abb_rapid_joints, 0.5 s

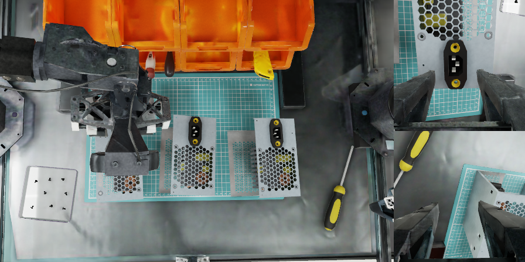R joints 65 -34 38 -16 70 -37, -193 -319 232, -15 34 -93, -25 89 37, 39. L joints -2 7 6 -13 90 84, -59 126 189, -23 23 -95, -5 97 25, 39. Camera -161 1 806, 16 -2 -99, -2 -100 2
T_ROB_R: MoveAbsJ [65.5,-34.3,38.2,-16.2,70.0,-36.7], vmax, fine, tool0;
T_ROB_R: g_MoveTo 39.2;
T_ROB_L: MoveAbsJ [-2.3,7.2,5.5,-13.1,90.2,84.2], vmax, fine, tool0;
T_ROB_L: g_MoveTo 39.4;

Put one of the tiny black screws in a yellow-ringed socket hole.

T_ROB_R: g_MoveTo 39.6;
T_ROB_L: MoveAbsJ [-4.2,4.1,2.7,-12.2,95.3,87.6], vmax, fine, tool0;
T_ROB_L: g_MoveTo 12.6;
